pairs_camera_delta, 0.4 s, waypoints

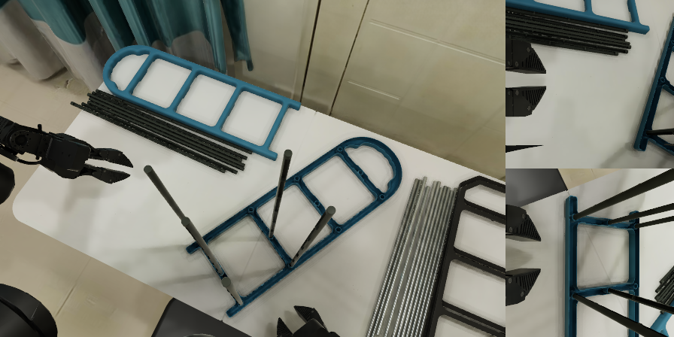R 81 314 757, -33 -12 93, 82 -53 22, 35. L -300 1 848, 51 18 84, -32 95 -1, 17. Camera 888, 0 -39 -92

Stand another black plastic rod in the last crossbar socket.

R: position x=+0 y=+0 z=+0 grip=-1 | L: position x=-63 y=-100 z=+45 rotation rx=+2.0 ry=-27.3 rz=+6.9 grip=+1
